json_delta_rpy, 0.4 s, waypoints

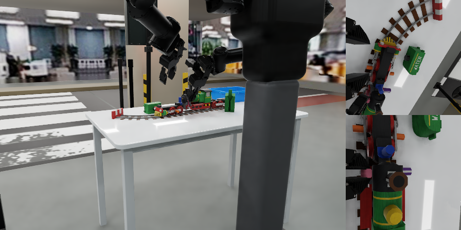R 512 51 95, 52 3 -85, 7 -100 1, 14. L 419 251 225, 64 -19 -74, 25 -87 43, 46. Camera -729 828 344, 86 -46 -23, -47 -88 0

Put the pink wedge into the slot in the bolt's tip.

{"right": {"position": {"x": -1.0, "y": 0.5, "z": -4.8}, "rotation": {"roll": 0.1, "pitch": -0.1, "yaw": 0.0}, "grip": 0.00}, "left": {"position": {"x": 0.1, "y": 0.1, "z": 0.1}, "rotation": {"roll": 0.0, "pitch": 0.0, "yaw": -0.1}}}
